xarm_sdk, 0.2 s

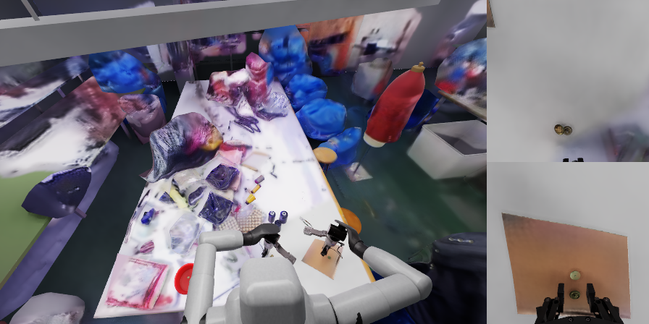R 317 -420 62, 0 0 -100, 81 -58 0, 29. L 341 -82 52, -1 1 -100, -73 68 1, 12. Camera -42 59 1247, 70 -4 -72, -8 -100 -3
right.set_servo_cartesian([317.4, -420.2, 62.4, 179.8, 0.2, 54.3])
right.set_gripper_position(349)
left.set_servo_cartesian([340.7, -82.3, 51.8, 179.4, 0.2, -132.8])
left.set_gripper_position(141)

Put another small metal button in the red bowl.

right.set_servo_cartesian([317.6, -401.1, 61.6, 179.8, 0.1, 57.8])
right.set_gripper_position(365)
left.set_servo_cartesian([335.3, -50.4, 67.5, 179.8, -0.1, -131.4])
left.set_gripper_position(0)
